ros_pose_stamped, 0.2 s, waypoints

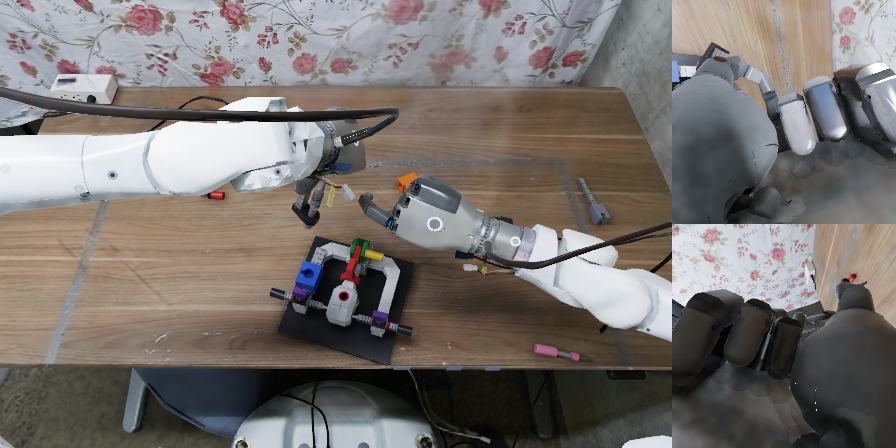R 473 -79 248, 80 38 -47, -7 -72 -69, 43, tips -55 -127 240, -53 -180 241, -18 -133 140, 0 -134 138, 15 -145 126. L 501 36 278, 39 52 -76, 75 -66 -7, 14, tips -58 152 216, -59 175 216, -27 150 121, -12 153 121, 8 162 108. Camera 32 1 866, 55 -1 -84, -1 -100 0
right_pose: {position: {x: 0.4731, y: -0.0792, z: 0.2483}, orientation: {x: -0.834, y: 0.195, z: -0.403, w: 0.321}}
right_gripper: {position: 0.0430}
right_thumb: {thumb_x: -0.0549, thumb_y: -0.1270, thumb_z: 0.2400}
right_index: {index_x: -0.0532, index_y: -0.1801, index_z: 0.2407}
right_middle: {middle_x: -0.0181, middle_y: -0.1334, middle_z: 0.1395}
right_ring: {ring_x: 0.0003, ring_y: -0.1338, ring_z: 0.1377}
right_little: {little_x: 0.0150, little_y: -0.1446, little_z: 0.1258}
left_pose: {position: {x: 0.5013, y: 0.0365, z: 0.2783}, orientation: {x: -0.860, y: -0.374, z: -0.300, w: 0.174}}
left_gripper: {position: 0.0141}
left_thumb: {thumb_x: -0.0581, thumb_y: 0.1516, thumb_z: 0.2158}
left_index: {index_x: -0.0589, index_y: 0.1750, index_z: 0.2164}
left_middle: {middle_x: -0.0274, middle_y: 0.1497, middle_z: 0.1209}
left_ring: {ring_x: -0.0117, ring_y: 0.1528, ring_z: 0.1208}
left_little: {little_x: 0.0077, little_y: 0.1623, little_z: 0.1082}

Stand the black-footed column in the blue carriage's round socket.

right_pose: {position: {x: 0.4748, y: -0.0963, z: 0.2517}, orientation: {x: -0.850, y: 0.238, z: -0.346, w: 0.317}}
right_gripper: {position: 0.0459}
right_thumb: {thumb_x: -0.0549, thumb_y: -0.1271, thumb_z: 0.2400}
right_index: {index_x: -0.0531, index_y: -0.1800, index_z: 0.2407}
right_little: {little_x: 0.0149, little_y: -0.1447, little_z: 0.1258}
left_pose: {position: {x: 0.4803, y: 0.0470, z: 0.2545}, orientation: {x: -0.840, y: -0.438, z: -0.278, w: 0.157}}
left_gripper: {position: 0.0000}
left_middle: {middle_x: -0.0274, middle_y: 0.1498, middle_z: 0.1208}
left_ring: {ring_x: -0.0117, ring_y: 0.1527, ring_z: 0.1209}
